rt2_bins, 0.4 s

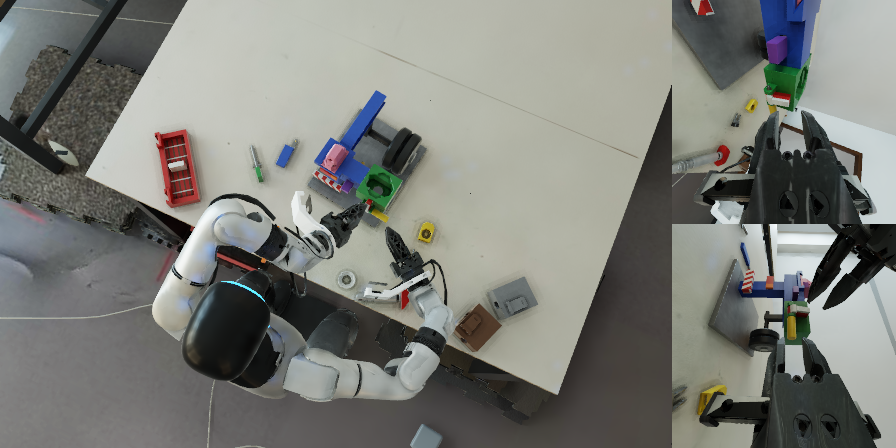R 328 -158 137, 62 79 2, -1 -2 100, 22. L 335 -88 181, 83 -38 -42, 43 -6 90, 29. Camera 27 -169 1398, 21 9 -97, 41 -91 0

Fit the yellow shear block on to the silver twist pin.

0 138 118 117 155 149 90 121 129 141 130 97 163 155 165
